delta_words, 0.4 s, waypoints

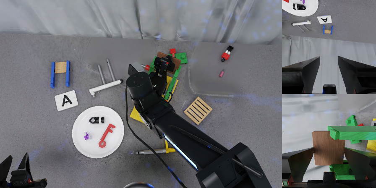R 84 611 295, 38 38 84, -15 93 -35, 64. L -285 497 0, -12 61 78, -99 2 -16, 36. Camera 768, 0 95 31, 100 0 0

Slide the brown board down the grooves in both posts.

R left 2 down 12 near 4 tipaway 0 close 41 L right 0 open 1
